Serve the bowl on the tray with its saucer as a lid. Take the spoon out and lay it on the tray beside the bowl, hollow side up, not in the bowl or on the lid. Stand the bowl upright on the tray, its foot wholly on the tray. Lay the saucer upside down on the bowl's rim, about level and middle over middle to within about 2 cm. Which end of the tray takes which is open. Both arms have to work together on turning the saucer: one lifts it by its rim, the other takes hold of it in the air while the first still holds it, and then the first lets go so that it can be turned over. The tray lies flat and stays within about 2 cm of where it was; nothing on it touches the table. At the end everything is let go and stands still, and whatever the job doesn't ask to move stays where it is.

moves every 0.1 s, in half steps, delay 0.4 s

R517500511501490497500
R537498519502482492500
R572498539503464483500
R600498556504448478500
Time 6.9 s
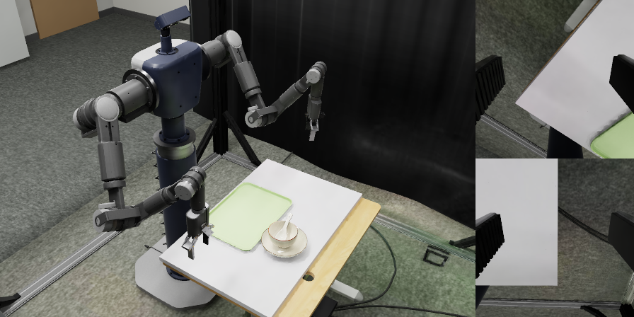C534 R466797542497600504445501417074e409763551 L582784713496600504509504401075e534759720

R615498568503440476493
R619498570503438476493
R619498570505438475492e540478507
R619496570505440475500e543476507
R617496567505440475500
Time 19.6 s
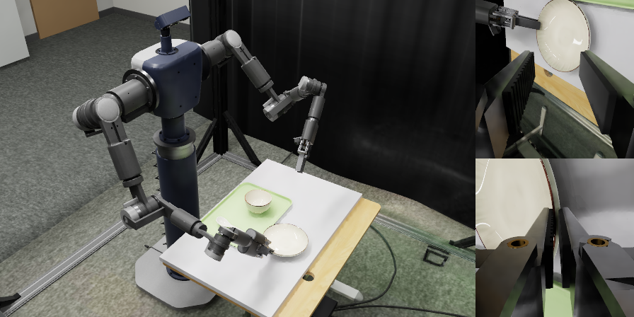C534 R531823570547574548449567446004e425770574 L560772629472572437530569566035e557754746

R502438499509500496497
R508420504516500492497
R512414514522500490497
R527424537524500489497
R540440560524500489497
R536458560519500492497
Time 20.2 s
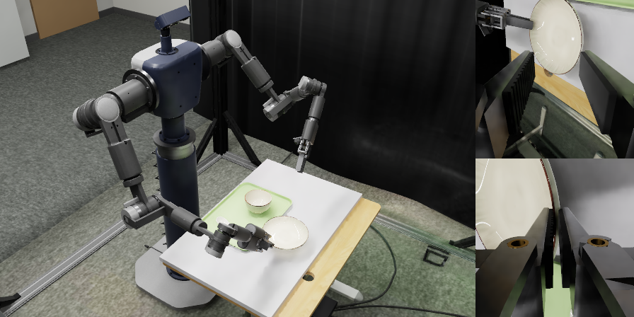C534 R532812572548569554451572451004e426769574 L561772629472572437530569566035e557754746

R529470548513500494497
R517482529507500496497
R509490518505500497497
R506496508
hold
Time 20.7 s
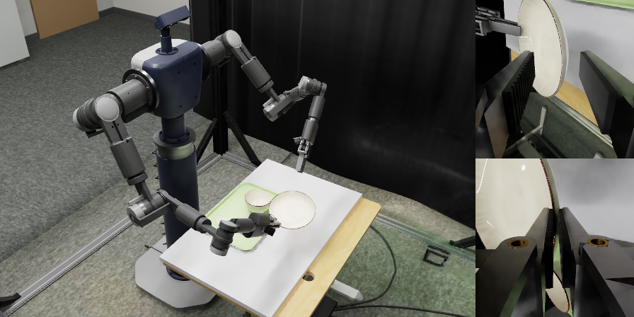C534 R539798584553554565457583465004e431768577 L561772629472572437530569566035e557754746

hold
hold
hold
L503510491
L506522484503498501500
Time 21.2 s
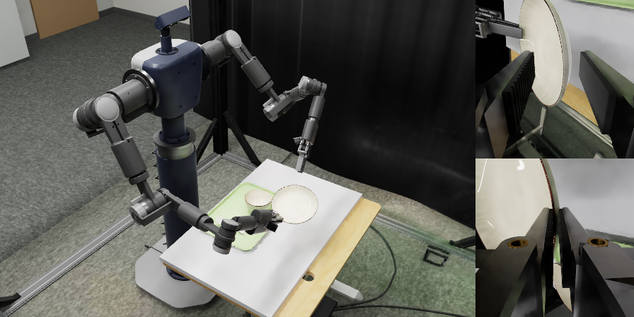C534 R540797586554552566458585467004e432768579 L561772629472572437530569566035e557754746

L509544467
L510560450502500503500
L500560450
L491552453
L482548459
L479546461
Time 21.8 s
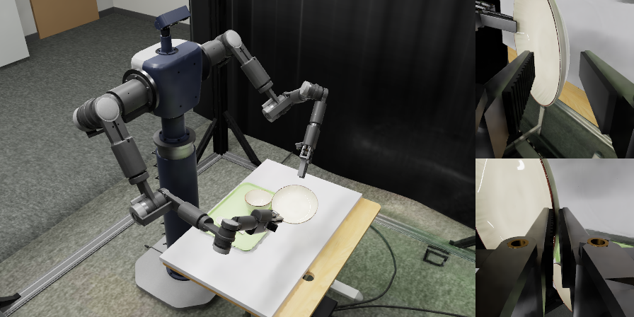C534 R540797586554552566458585467004e432768579 L563780623472572437529569566035e555754743

L484534472
L488520482
L494508492500500500465
L496504498500500500465
L497502499500500500477
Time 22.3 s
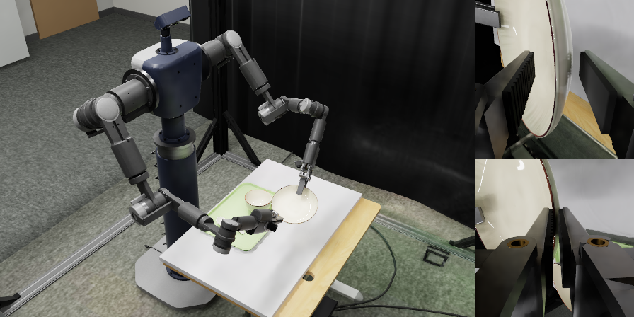C534 R540797586554552566458585468004e432768579 L560791613471572437528569567035e552755736

L497500499500500500488
L499500498500500500488
L500502500500500500488
R499500498500500500527
R499500498500500500527
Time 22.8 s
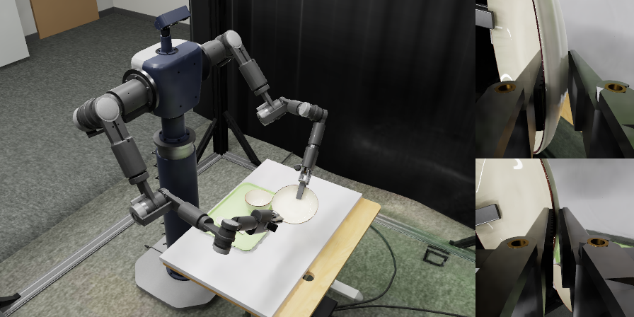C534 R540797586554552566458585468004e432768578 L560793612472573437528569567013e551756735

R488490486500500500522
R478482474500500500506
R457474440
R438472414
R433484396 L493498504501494512490
R433498393 L485498510501490523490
R448502419 L471496522503480548490
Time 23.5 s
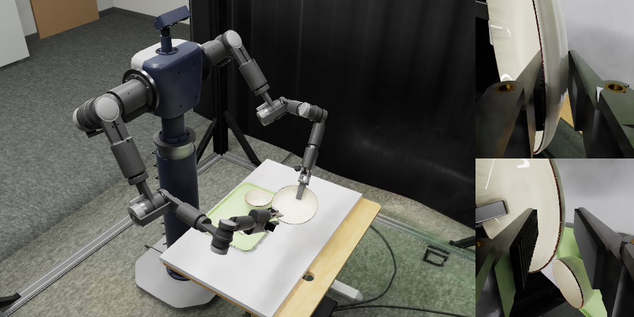C534 R536793581554551567459585468028e430767574 L560794612472573438528568567013e550756735

R466502446 L460492529506470570490
R486500476 L456488532507466579490
R496500491 L453486534507464582490
L452484532508464584490
L451484531506466585490
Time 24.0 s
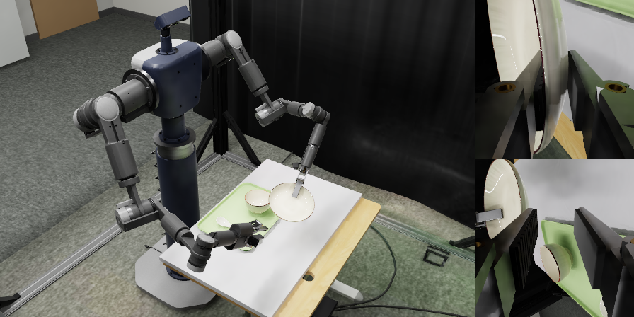C534 R522790560554552566459585467028e424765563 L553792616458562434494571571013e546761738

L452482529505466583490
L455482530508464584490
L457482533512472579490
L460484537514480575490
L466484547523490578490
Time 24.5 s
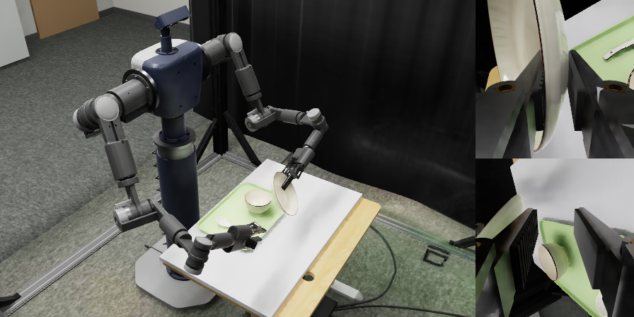C534 R521790559555552566459585467028e423764562 L541786623446528421427532561013e532775748

L467488558531498583490
L475498560533502582490
L480508557531502583490
L484520549532502584490
L488530544534502583490
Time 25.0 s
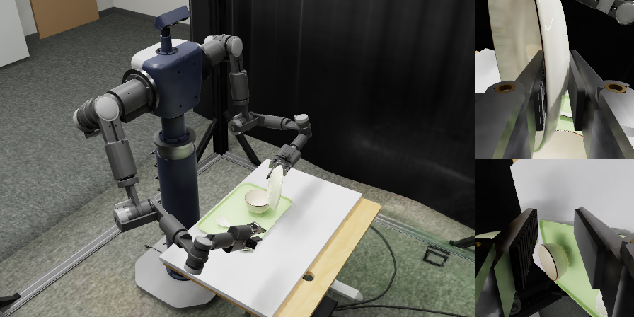C534 R521790559555552566459585468028e423764562 L532781632449506414418466547013e513786756

L491542533531502578490
L495550525528502575490
L496542515521500553490
L497530507514500532490
L498514504506500516490
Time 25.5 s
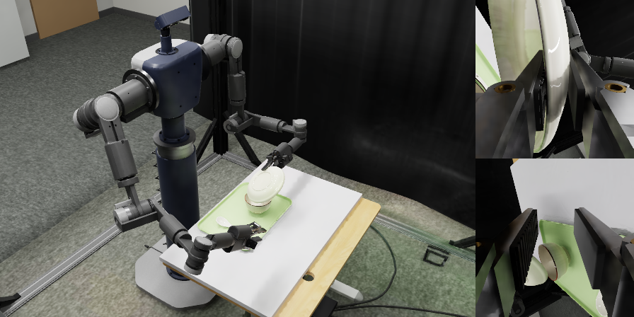C534 R521790559555552566459585467028e423764562 L527785646449489415478406525013e506789765

L499504503
hold
hold
hold
L497512499
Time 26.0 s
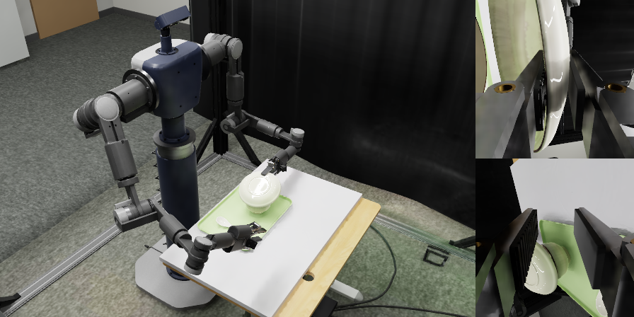C534 R521790559555552566459585467028e423764562 L526792648452485413507401513013e503790767

L496524498
L497534499
L496540501
L497530499
L500518500
L501508497514502493515
L498504494529502486515
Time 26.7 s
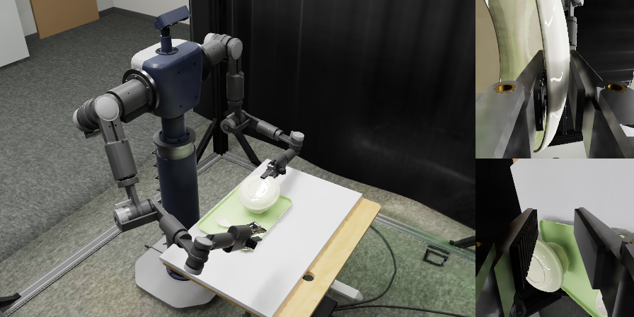C534 R521790559555552566459585468028e423764562 L526799648452485413506401513013e503790768

L497500502528500481527
L498502508527500482518
L503498515520502487518
L508492519511502491510
L513502523502500496507
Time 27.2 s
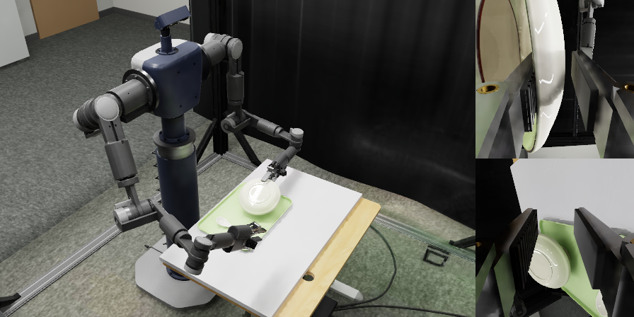C534 R521790559555552566459585468028e423764562 L526802647452503412499400498030e504790770

L515508526497500499500
L513524523
L511536519
L506542508508500497500
L501544502516500494500
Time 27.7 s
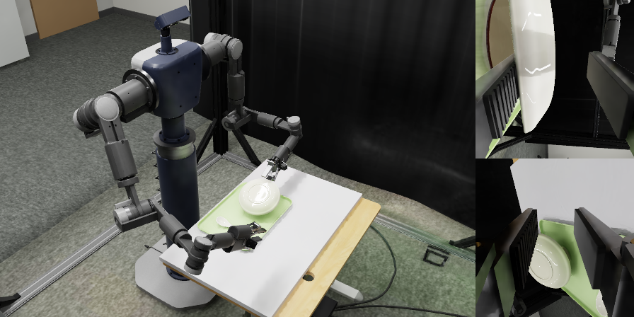C534 R521790559555552566459585468028e423764562 L528801652452513413492401490047e506790775

L498536501521500488500e496502498
L497532499526500485500e498502497
L500522500524500486500
L499516503523502484500
L499506503513502491500
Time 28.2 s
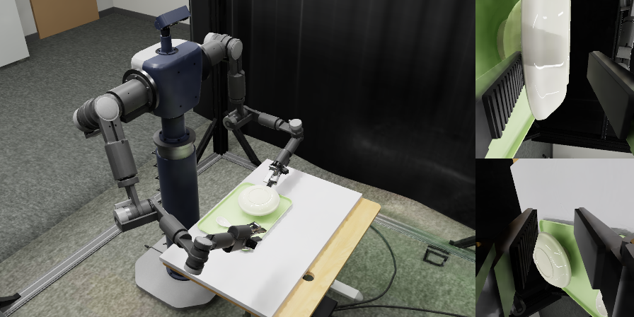C534 R521790559555552566459585468028e423764562 L530812654453524415488403479047e507789777

hold
hold
hold
L507496514500498500500
L516490528
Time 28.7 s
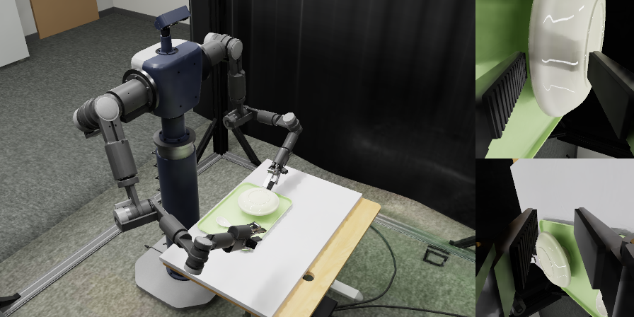C534 R521790559555552566459585468028e423764562 L530816654456541420480409464047e508789778

L529480548494498502500
L540470560489498505500
L551458558484498508500
L554446553479500512500
L545452535482500509500e518494498
L537464519488498508500e511498488
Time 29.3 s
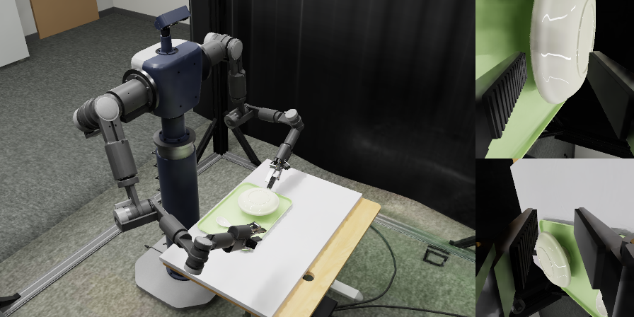C534 R521790559555552566459585468028e423764562 L535811663456536418482407469047e510788781

L518478505493498504500
L506494501
hold
hold
hold
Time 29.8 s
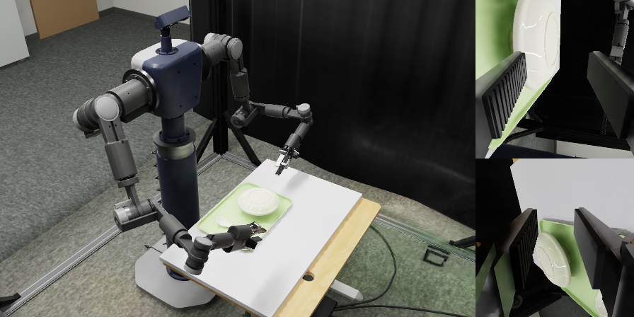C534 R521790559555552566459585468028e423764562 L544801671453522414489402481047e513786784

hold
hold
hold
hold
hold
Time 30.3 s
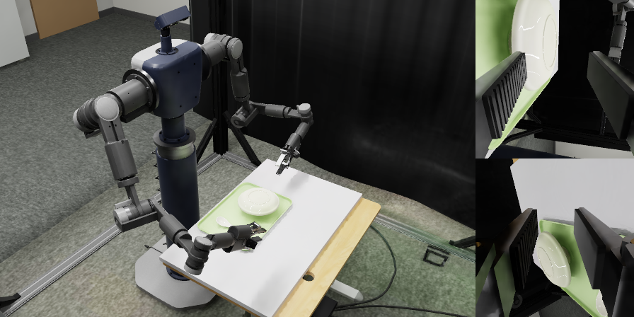C534 R521790559555552566459585468028e423764562 L544801671453522414489402481047e514786784

hold
hold
hold
hold
hold
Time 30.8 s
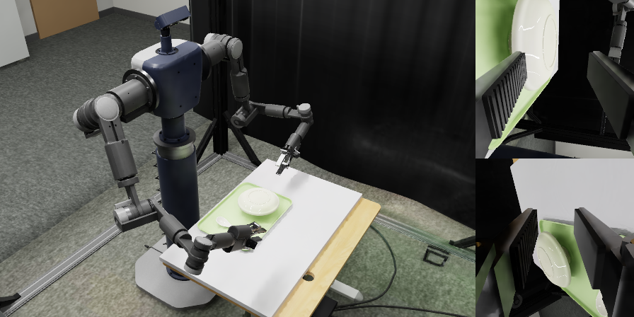C534 R521790559555552566459585468028e423764562 L544801671453522414489402481047e514786784

done
